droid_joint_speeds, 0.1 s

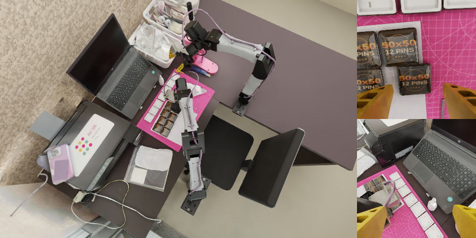R joints -1 94 83 -36 -45 -37, 420 -197 267, 49 70 -52, 82 -57 -1, 78. L joints -52 140 123 -63 -8 -51, 335 -81 44, 21 -3 -98, -1 -100 3, 61. Camera 145 247 1147, 13 -22 -97, -87 -49 0

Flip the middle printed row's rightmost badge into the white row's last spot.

[0.00, 0.01, -0.01, 0.01, 0.00, 0.00, 0.16, 0.01, -0.03, -0.04, 0.02, 0.00, 0.00, 0.37]
